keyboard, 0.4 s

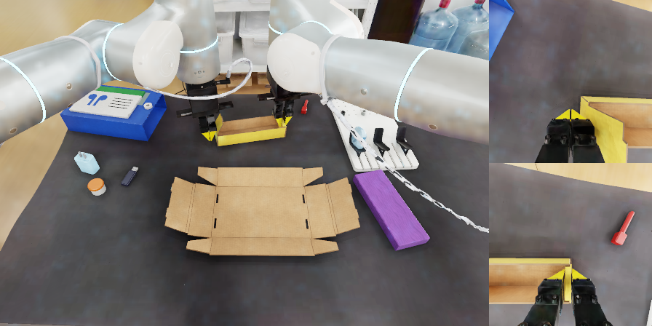R 95 564 652, -1 100 1, 98 1 22, 9. L -99 570 606, 3 100 1, 97 -3 23, 0. Camera 595, -1 75 67, 100 1 0

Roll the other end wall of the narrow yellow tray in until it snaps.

R> a1 r1 x9 L> a10 r4 s2 i1 l6
